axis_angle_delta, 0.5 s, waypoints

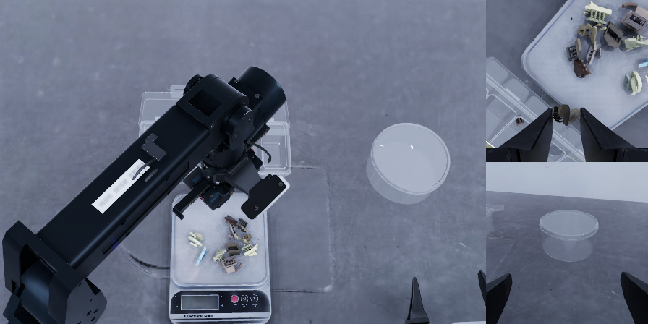R 238 -291 112, 97 8 -22, 9 -99 4, 88. L 373 14 105, 6 -5 -100, -72 69 -8, 21. Camera 8 14 892, 46 -3 -89, 2 -100 4

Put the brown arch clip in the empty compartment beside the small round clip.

left position: 5.7 -2.6 -0.6; rotation: -0.23 -0.38 0.89 33.9; gripper: 1.6
